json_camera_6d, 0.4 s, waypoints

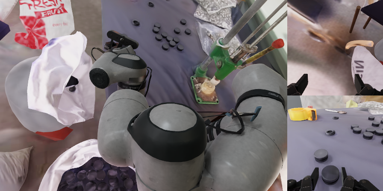R -87 -223 921, 15 -49 86, 91 41 8, 48. L -644 140 48, -52 6 85, 78 -38 50, 89. Camera 690, 29 -48 -82
{"right": {"position": [-0.087, -0.223, 0.921], "rotation": [0.395, -0.767, -0.505, 0.907, 0.413, 0.082], "gripper": 0.048}, "left": {"position": [-0.644, 0.140, 0.048], "rotation": [-0.353, -0.924, -0.146, 0.779, -0.376, 0.501], "gripper": 0.089}}

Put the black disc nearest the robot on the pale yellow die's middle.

{"right": {"position": [-0.084, -0.223, 0.920], "rotation": [0.395, -0.767, -0.505, 0.907, 0.413, 0.082], "gripper": 0.000}, "left": {"position": [-0.644, 0.140, 0.048], "rotation": [-0.353, -0.924, -0.146, 0.779, -0.376, 0.501], "gripper": 0.089}}
